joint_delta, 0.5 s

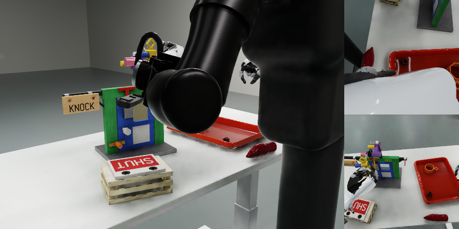R joints 17 -73 52 112 -73 13 -12, 350 -262 216, -1 65 -76, 100 1 0, 21, tips -29 107 192, -37 160 215, -42 112 160, -63 117 152, -84 123 145. L joints 9 24 -72 -115 -107 24 10, 379 143 305, 99 6 -10, 6 -100 -2, 37, tips 22 115 189, 23 188 198, 32 129 148, 54 134 141, 75 138 136. Camera -334 658 391, 74 -62 -25, -64 -77 0

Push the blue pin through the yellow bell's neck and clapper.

R500500500500500500500505t500500500i500499500 L467482516551518503521463t500499500i500500500
